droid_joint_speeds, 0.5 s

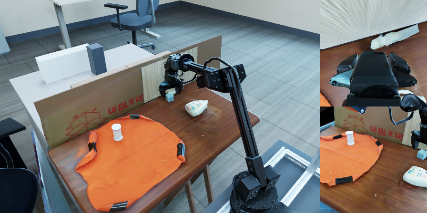R joints -15 39 -23 2 63 -1, 445 -130 34, 20 -6 -98, -26 -97 1, 56. Camera -97 369 521, 62 -51 -60, -64 -77 -1

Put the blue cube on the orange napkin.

[0.00, 0.02, 0.07, -0.01, -0.09, 0.00, 0.72]
